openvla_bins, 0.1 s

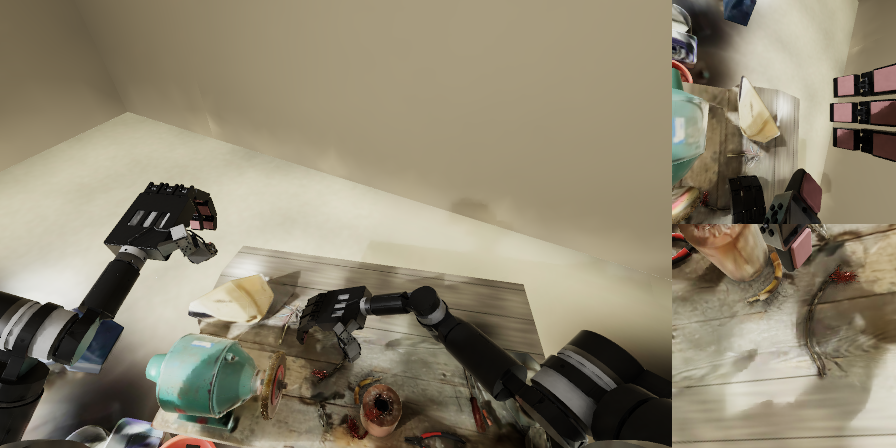R 24 346 900, -46 89 -2, -16 -6 98, 117, tips -37 84 168, 69 209 226, 67 235 199, 67 255 168. L -299 35 733, 84 -7 54, 51 41 -76, 65, tips -26 -97 159, -18 -165 176, -26 -185 150, -24 -204 122. Base. Camera 984, 0 -71 -71

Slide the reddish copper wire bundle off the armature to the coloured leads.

128 130 126 127 127 127 255 128 128 128 128 128 128 128 128 128 128 128 128 128 128 128 128 128 128 134 128 128 128 128 128 128 128 128 128 128 128 128 128 128 128
